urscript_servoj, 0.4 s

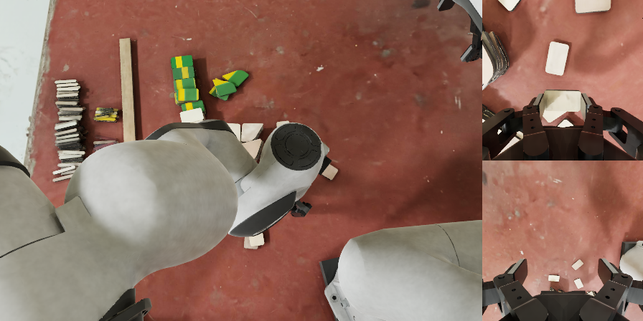R joints -8 -37 -14 -145 -9 107 29, 323 -427 357, -2 0 -100, -100 -1 2, 85. L joints -71 15 6 -145 0 159 -58, 199 -135 57, 3 1 -100, -79 -61 -3, 44. Camera 6 -21 966, 30 -7 -95, -23 -97 0
servoj([-0.1374, -0.6407, -0.2386, -2.5260, -0.1583, 1.8712, 0.4995]) # right
rq_move(0) # right
servoj([-1.2465, 0.2553, 0.1108, -2.5261, -0.0078, 2.7801, -1.0070]) # left
rq_move(123) # left

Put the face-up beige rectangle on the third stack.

servoj([-1.2088, 0.0864, 0.1729, -2.6660, -0.0411, 2.7480, -1.1382]) # left
rq_move(244) # left
